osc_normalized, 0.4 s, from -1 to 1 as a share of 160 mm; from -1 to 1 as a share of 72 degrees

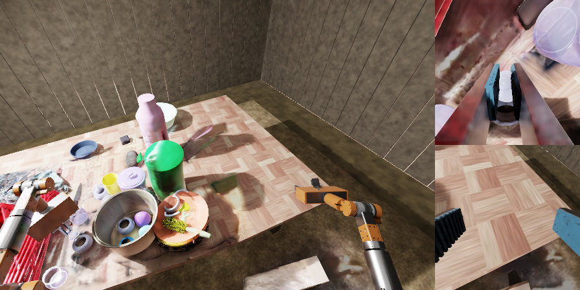R 599 -392 130, 74 0 -68, 2 -100 3, 88. L 440 622 52, 0 0 -100, 87 -49 0, 11. Base. Camera 58 2 885, 73 0 -68, 1 -100 0

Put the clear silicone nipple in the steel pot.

[0.000, 0.000, 0.000, 0.000, 0.000, 0.000, -1.00, 0.003, -0.122, 0.464, 0.024, 0.000, -0.012, 0.99, 0.000, 0.000, 0.001]
